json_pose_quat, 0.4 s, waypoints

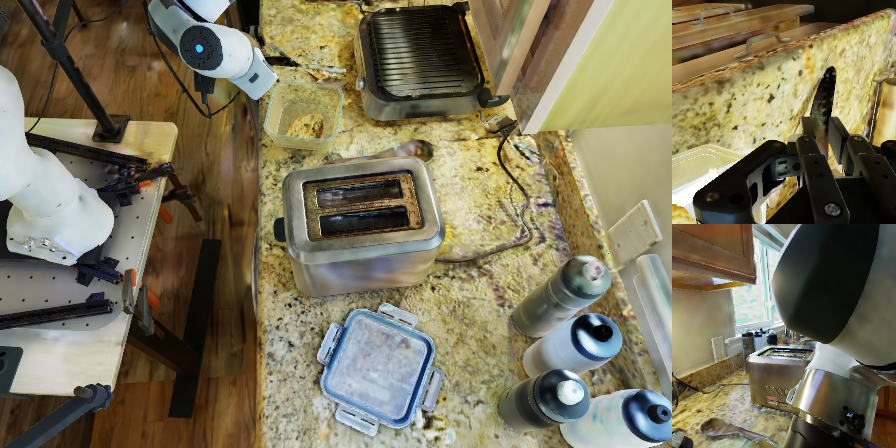R 384 359 100, 13 69 -72, 3 72 69, 19. Camera 578 -461 883, -2 46 -89, 100 3 -1
{"arm": {"position": [0.384, 0.359, 0.100], "rotation": [0.055, 0.036, 0.925, 0.373], "gripper": 0.019}}

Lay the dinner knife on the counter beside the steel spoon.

{"arm": {"position": [0.384, 0.359, 0.070], "rotation": [0.053, 0.036, 0.925, 0.374], "gripper": 0.000}}
